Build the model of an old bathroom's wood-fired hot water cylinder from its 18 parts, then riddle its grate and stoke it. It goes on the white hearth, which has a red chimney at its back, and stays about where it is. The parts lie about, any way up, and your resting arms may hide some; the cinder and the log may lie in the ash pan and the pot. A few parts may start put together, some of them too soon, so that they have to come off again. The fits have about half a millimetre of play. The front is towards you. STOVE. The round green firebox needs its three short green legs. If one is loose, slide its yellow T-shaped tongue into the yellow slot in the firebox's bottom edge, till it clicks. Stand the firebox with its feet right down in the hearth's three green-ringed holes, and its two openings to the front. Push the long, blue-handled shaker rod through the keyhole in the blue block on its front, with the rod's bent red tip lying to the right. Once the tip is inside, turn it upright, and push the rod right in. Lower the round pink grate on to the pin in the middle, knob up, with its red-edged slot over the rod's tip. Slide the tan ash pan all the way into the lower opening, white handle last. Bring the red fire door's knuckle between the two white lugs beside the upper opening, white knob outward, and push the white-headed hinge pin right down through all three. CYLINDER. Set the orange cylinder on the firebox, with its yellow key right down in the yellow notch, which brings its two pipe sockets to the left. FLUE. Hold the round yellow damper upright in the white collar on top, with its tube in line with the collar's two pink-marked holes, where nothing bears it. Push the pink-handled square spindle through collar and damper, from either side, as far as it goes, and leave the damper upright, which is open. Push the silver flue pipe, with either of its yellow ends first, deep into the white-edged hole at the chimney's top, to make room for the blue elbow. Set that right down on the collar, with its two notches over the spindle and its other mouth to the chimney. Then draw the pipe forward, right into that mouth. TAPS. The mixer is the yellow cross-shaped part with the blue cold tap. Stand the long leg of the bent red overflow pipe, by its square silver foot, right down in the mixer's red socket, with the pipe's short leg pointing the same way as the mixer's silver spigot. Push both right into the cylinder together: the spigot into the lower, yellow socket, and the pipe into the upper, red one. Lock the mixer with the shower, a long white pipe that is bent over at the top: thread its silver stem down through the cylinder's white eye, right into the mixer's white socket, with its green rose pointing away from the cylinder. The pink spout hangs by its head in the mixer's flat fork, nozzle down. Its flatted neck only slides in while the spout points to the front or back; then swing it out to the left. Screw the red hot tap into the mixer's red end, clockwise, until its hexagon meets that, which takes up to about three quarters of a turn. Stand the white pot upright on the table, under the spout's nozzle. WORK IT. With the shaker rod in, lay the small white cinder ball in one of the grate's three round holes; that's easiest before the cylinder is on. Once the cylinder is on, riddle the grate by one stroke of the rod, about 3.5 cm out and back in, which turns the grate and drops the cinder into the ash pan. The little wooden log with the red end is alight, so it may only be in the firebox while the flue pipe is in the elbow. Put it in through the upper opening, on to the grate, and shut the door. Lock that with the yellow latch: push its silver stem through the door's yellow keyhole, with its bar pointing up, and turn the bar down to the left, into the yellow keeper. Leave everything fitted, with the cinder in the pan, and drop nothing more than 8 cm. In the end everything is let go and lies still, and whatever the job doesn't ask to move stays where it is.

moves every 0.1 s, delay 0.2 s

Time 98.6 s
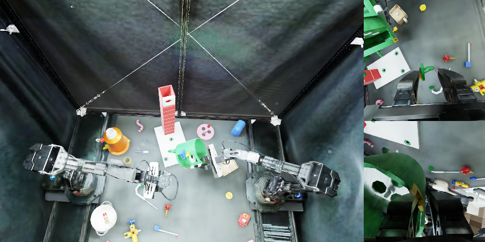C564 R525763321419558494470468590004 L492767301555584501483513402035

L513502497512519500490
L514502497512519500490
L514502497512519500490
L514502498512519500490
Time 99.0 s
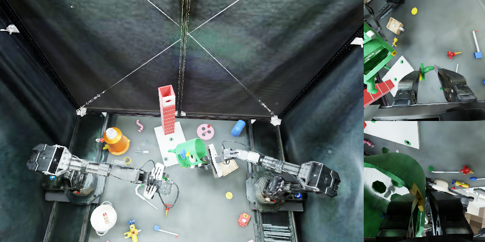C564 R525763321419558494470468590004 L495768301555584502460528413035

L515502498512518500490
L515502498512518501490
L515501498513518501490
L515502501513518501490
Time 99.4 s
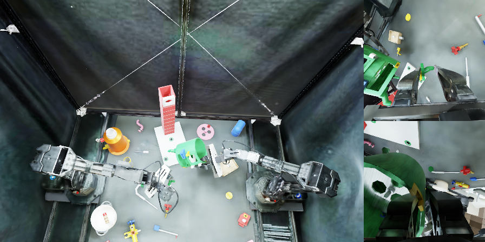C564 R525764321419558494470468590004 L499769301554584503444539427035

L515502502512518501490
L515501502512518501490
L515501504512517502490
L515501505512516502490
